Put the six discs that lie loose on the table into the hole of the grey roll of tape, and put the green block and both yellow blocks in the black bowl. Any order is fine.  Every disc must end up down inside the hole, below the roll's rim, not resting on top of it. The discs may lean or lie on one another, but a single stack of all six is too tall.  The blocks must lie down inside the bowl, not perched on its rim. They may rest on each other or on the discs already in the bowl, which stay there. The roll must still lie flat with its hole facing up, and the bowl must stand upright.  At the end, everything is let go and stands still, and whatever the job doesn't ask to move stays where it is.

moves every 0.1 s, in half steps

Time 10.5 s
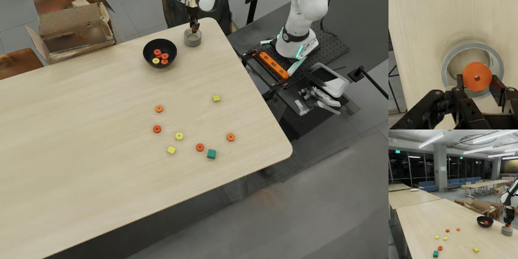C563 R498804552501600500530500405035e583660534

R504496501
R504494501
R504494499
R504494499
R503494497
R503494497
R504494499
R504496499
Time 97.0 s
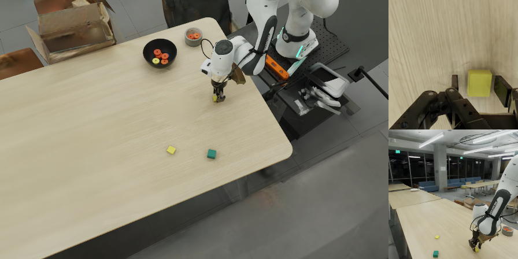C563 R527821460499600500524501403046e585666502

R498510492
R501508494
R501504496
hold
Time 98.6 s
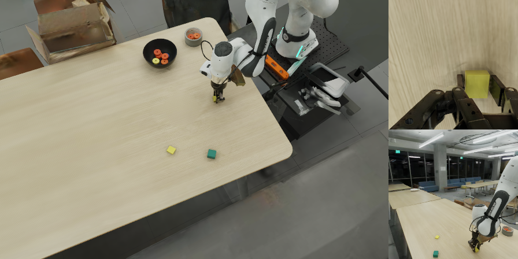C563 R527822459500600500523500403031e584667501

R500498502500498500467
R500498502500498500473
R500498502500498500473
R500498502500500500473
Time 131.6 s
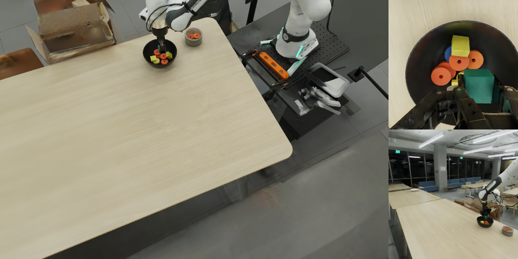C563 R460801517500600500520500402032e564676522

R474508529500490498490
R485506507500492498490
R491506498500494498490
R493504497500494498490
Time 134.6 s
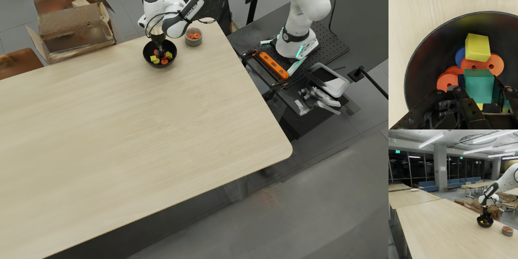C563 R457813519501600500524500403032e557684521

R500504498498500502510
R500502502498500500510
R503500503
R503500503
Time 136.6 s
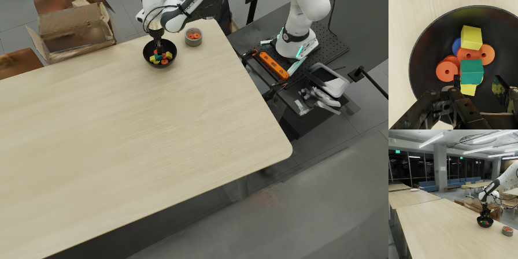C563 R455803517499600498525498403042e560680523

R449374493503500497540
R446380496506502499540
R462398503506502499540
R477414507508504498531
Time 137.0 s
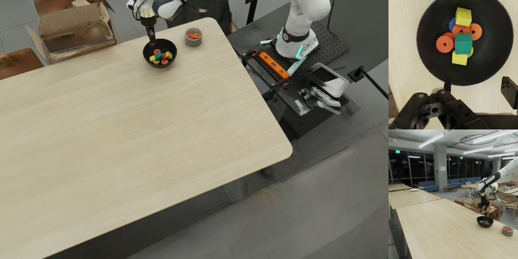C563 R449785515499600496526497403066e562677523

R488438511507504496523
R494454512509504496514
R497474513509504496506
R497486513510504498500
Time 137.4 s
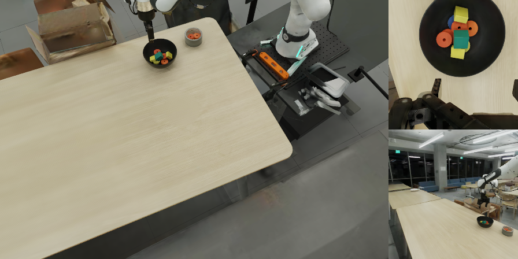C563 R448779514499600496526496404085e563676524

R497494515510504498500
R497494515510504498500
R497494515510504498500
R497494515510504498500
R496496511508504498500
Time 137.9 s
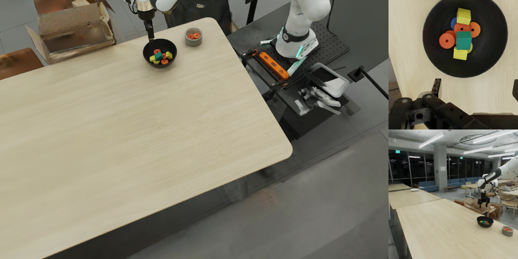C563 R448778516500600498525498403085e563676524

R495498505506504499500
hold
R496504499
R495506497
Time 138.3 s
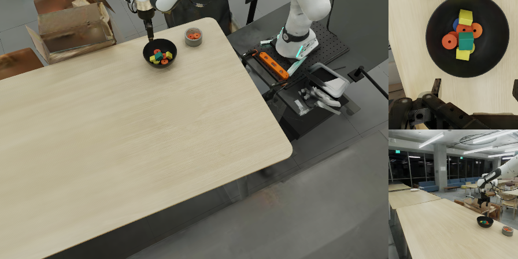C563 R448777516500600500524500403085e563676523

R496506499
R496506501
R498504500
hold
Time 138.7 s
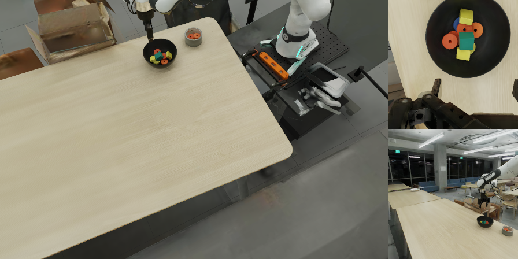C563 R448778516500600500524500403085e563677523

hold
hold
hold
hold
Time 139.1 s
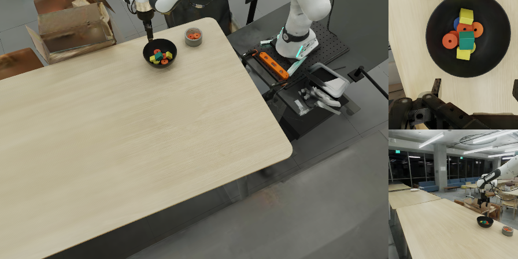C563 R448778516500600500524500403085e563677523

hold
hold
hold
hold
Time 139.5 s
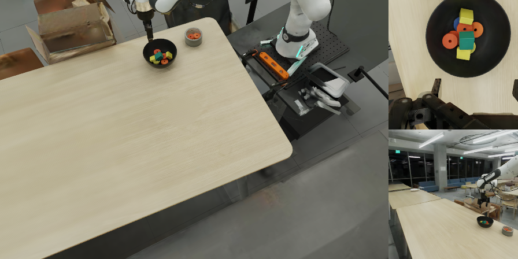C563 R448778516500600500524500403085e563677523

hold
hold
hold
hold
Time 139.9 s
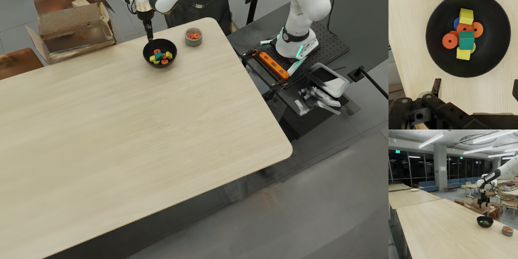C563 R448778516500600500524500403085e563677523

done
